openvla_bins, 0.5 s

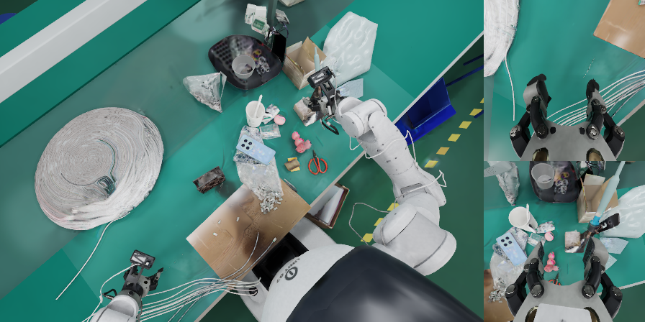R 260 -237 886, -33 -49 81, 85 -52 4, 79. L -327 374 869, 4 -25 97, 92 38 6, 72. Camera 1063, 0 -24 -97

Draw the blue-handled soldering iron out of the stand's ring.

144 80 121 127 147 162 127 141 145 148 93 135 190 104
